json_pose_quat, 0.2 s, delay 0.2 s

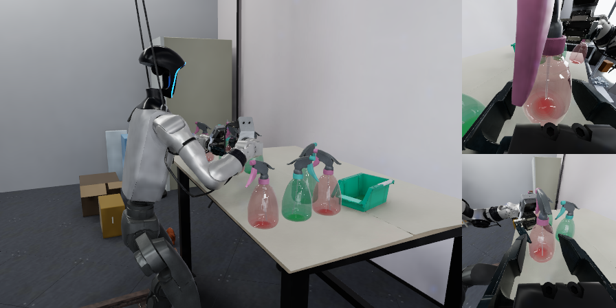R 283 -11 175, 18 98 -9, 98 -18 -3, 51. L 297 64 120, 34 -93 -13, -94 -35 3, 72. Camera -276 -1116 409, 42 88 -22, 90 -43 0
{"right": {"position": [0.283, -0.011, 0.175], "rotation": [0.439, -0.573, -0.465, -0.513], "gripper": 0.051}, "left": {"position": [0.297, 0.064, 0.120], "rotation": [0.386, 0.622, -0.420, 0.537], "gripper": 0.072}}

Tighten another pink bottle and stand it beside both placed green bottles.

{"right": {"position": [0.286, -0.014, 0.182], "rotation": [0.435, -0.565, -0.464, -0.525], "gripper": 0.052}, "left": {"position": [0.300, 0.054, 0.122], "rotation": [0.392, 0.612, -0.434, 0.533], "gripper": 0.032}}
